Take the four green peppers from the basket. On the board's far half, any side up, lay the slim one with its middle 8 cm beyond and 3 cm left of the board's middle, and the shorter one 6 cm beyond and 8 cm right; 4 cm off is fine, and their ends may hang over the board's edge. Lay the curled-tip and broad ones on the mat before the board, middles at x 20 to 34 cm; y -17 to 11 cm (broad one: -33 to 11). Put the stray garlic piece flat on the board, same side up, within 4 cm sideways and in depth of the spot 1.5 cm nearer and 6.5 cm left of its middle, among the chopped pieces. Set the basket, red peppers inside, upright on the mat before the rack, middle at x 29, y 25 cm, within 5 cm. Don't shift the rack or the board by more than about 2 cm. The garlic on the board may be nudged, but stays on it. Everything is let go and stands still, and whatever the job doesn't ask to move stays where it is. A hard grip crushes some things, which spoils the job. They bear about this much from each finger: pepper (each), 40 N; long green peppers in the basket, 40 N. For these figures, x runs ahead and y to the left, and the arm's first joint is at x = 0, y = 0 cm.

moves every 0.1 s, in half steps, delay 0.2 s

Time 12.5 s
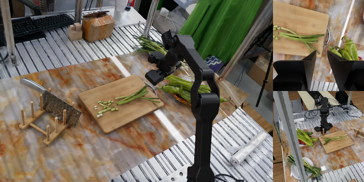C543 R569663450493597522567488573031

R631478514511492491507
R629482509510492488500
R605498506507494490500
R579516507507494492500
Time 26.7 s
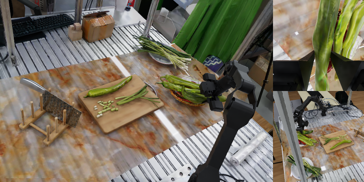C543 R623676445481595523488475596038

R416476475491492504500
R387500467486490504500
R377512458484490504500
R376516447484490504500
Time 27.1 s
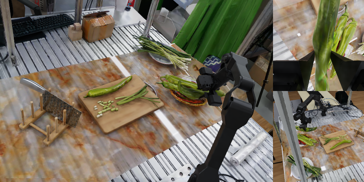C543 R608670440478596516483480597038

R380514440484490504500
R387518429483490501500
R390516422482488499500
R401518411482488497500
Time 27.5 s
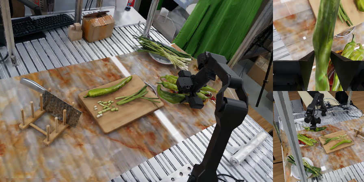C543 R584673428475597503477491597038

R407518406485488495500
R418522397483488493500
R424522390483488493500
R441530397485490494500
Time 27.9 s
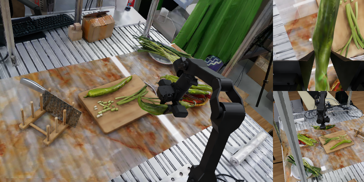C543 R565677409479597490468503595038

R454538409488492492500
R470546439493494494500
R480550463497496497500
R491544483
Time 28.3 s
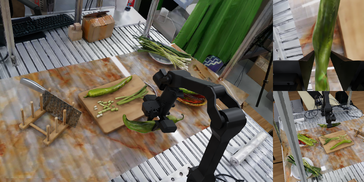C543 R555684391485597480463513592038

R495538490
R495526494
R497520495
R499508498
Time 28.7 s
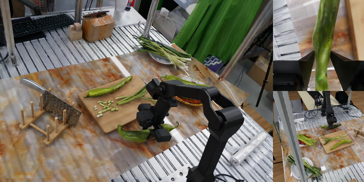C543 R554691389485597480463513592038

hold
hold
hold
R500500500500500500514
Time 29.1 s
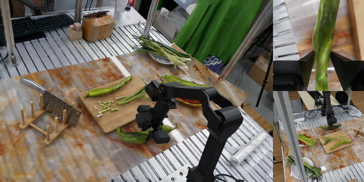C543 R554692388485597481463513592038

R501500498500500500512
R501502498498500499506
hold
hold
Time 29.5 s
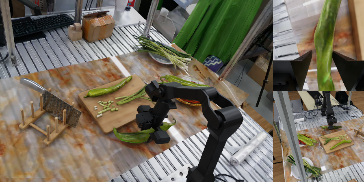C543 R554692388485597480463513592047

hold
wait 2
R501486504500500500509
R503472505502500501509
R507448512
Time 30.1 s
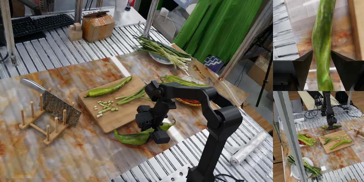C543 R554691389485597480463513592056

R509430517
R514434544506506500500
R519448564513512500500
R528466598518518501500
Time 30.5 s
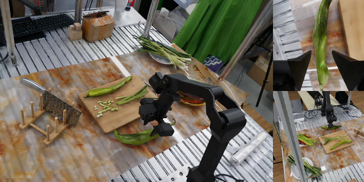C543 R555680392485597481464512592057

R535474615523522500500
R546478620525524499496
R550478621525524499500
R560478616523524499500
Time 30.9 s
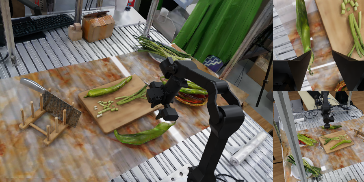C543 R562674414484599499477497597055

R567478611523524499500
R577476606524524497500
R581476601524524497500
R588478592523524494495
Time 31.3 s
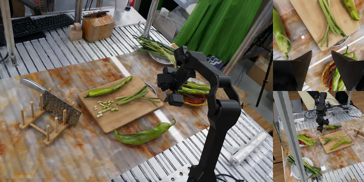C543 R577670439486597519495480598053

R589480589522524496495
R573498571518520497500
R558514557513516498500
R532532534505508497500
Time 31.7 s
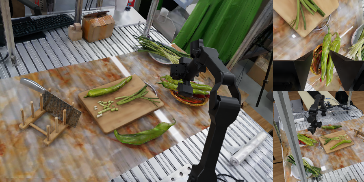C543 R593668455493594534509467594049

R512536522
R502524509
R499510502
hold
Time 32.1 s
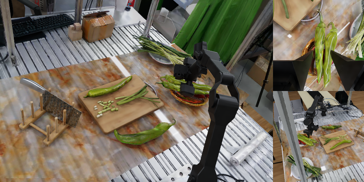C543 R596674459495593535511465593049

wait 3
R494510498500508500495
R489520495502516501495
R493532504500512500500
R499540512
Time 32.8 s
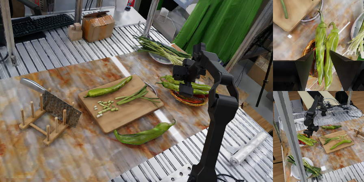C543 R595676459497593536516465592042

R502534515
R500532513
R501522511
R500518506
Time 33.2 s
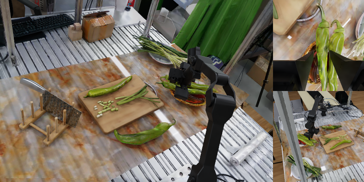C543 R594682461498593536518465592044

R499510504500502500495
R502504501500502500495
R500502500500500500491
R500500500500500500491
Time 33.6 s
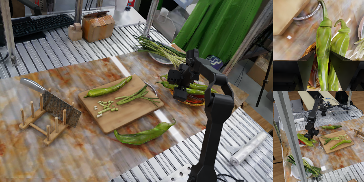C543 R594684462498593536518465592035

R500500500500500500491
R502500501501500498491
R500502500500500500495
R500500500500500500491
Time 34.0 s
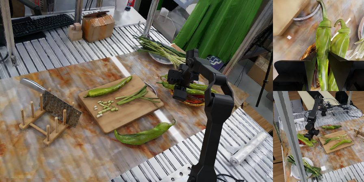C543 R594685462498593536518465592024

R500500500500500500491
R502500501500500500495
R500500500500500500491
R500500500500500500495
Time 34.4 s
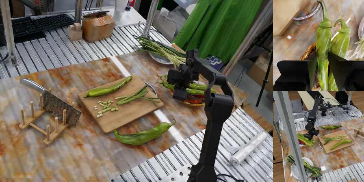C543 R594685462498593536518465592022

R502500501500500500495
R500500500500500500495
R500500500500500500505
hold
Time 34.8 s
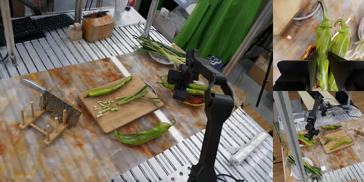C543 R594685462498593536518465592022

hold
R501476496
R500452492
R486434492500494500500
R473428492502486501500
R437450496501468502500
R408472500501454504500
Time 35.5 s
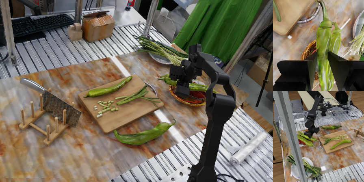C543 R591673460496593536512465593022

R382492503500442506500
R368502501500434508500
R362504493502432509500
R362500487505432510500
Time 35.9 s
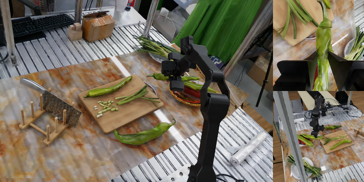C543 R571671461480593531481465592022

R369502478507436510500
R372504473507438510500
R404526478502452507500
R432542484499466504500
